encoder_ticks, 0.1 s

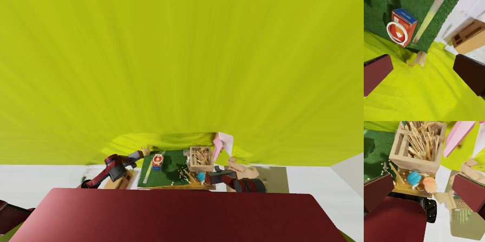R joints 86 -94 -95 -113 -1 78 -7, 369 -228 214, 52 9 -85, 18 -98 0, 92. L joints -86 -73 140 -129 12 98 101, 435 334 237, 42 0 -91, -45 87 -21, 91. Torso joints 348. Base. Camera 91 -1 965, 73 1 -68, 2 -100 1
3028,976,971,759,2038,2939,1966,92,1065,1212,3639,578,2184,3167,3199,91,348,0,0,2048

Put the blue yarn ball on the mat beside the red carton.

3028,976,971,759,2038,2939,1966,92,1065,1212,3639,578,2184,3167,3199,92,348,0,7,2048
